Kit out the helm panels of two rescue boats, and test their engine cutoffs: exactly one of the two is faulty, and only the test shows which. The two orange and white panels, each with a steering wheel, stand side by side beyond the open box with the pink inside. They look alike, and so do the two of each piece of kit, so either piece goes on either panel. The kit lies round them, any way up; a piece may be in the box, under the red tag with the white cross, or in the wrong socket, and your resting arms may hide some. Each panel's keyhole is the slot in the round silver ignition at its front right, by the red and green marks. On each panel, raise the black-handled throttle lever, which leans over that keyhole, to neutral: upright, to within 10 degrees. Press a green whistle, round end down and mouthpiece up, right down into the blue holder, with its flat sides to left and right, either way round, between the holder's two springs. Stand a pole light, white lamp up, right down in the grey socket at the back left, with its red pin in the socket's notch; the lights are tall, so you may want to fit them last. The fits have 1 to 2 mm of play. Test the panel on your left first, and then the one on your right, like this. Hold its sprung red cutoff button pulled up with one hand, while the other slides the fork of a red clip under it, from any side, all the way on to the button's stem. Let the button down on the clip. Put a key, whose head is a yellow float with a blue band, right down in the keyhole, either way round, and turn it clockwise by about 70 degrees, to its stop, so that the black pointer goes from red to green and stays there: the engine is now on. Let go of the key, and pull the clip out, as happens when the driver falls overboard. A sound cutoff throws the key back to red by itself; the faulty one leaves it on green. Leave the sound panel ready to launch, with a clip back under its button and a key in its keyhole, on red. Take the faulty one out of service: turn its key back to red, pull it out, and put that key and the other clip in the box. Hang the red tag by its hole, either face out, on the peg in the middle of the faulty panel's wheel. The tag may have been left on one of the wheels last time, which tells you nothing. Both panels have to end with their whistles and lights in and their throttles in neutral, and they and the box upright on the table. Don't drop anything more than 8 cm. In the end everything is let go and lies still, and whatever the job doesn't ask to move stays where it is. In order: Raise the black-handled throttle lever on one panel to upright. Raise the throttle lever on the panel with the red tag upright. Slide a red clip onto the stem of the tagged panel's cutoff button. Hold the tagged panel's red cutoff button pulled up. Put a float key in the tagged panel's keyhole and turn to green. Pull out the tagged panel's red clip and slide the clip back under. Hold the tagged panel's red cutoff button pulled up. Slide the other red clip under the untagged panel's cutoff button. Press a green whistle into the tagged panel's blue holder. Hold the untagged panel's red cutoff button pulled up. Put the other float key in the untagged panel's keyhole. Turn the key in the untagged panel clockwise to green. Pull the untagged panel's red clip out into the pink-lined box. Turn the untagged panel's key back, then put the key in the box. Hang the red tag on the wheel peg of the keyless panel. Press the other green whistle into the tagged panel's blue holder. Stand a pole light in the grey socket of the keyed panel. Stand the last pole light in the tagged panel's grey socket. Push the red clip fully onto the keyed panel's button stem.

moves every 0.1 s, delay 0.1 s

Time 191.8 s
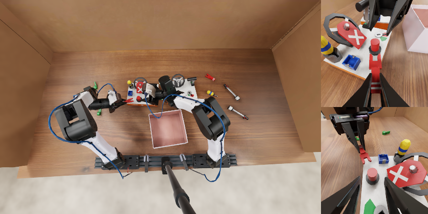C572 R476700334411544513513497599043 L452707326582549529535498406013

R489505501502493503500
R490505500501493502500
R492502500502495502500
R493498500502496502500
R494499499501497502500
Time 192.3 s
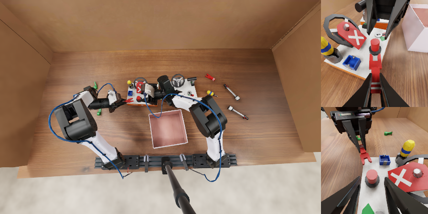C572 R474702334410543510509496600043 L452707327582549529533499406013

R495499500501497502500
R495499500500497502500
R496500500
R498499500
hold
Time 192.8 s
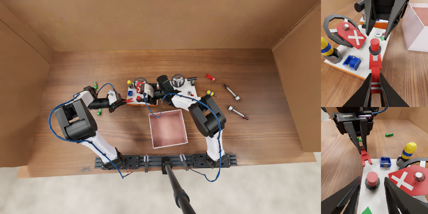C572 R473702334409541508507496600043 L452707327582549528533500406013

hold
hold
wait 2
R496505500
R492510500
R490513500
